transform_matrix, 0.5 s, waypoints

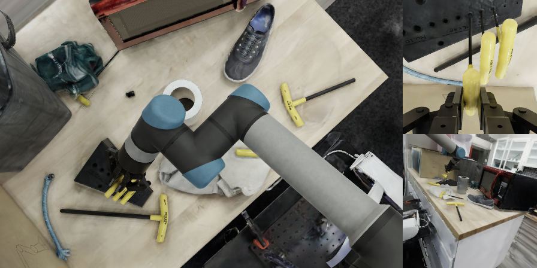R 623 337 158, -6 68 -73, -100 -7 2, 13. Camera 508 161 1154, 7 -5 -100, -67 -74 -1
matrix: 0.042 -0.997 -0.060 0.623 -0.725 -0.071 0.685 0.337 -0.687 0.015 -0.726 0.158; gripper: 0.013

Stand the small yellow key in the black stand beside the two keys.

matrix: 0.040 -0.997 -0.060 0.622 -0.730 -0.070 0.679 0.343 -0.682 0.016 -0.731 0.158; gripper: 0.000
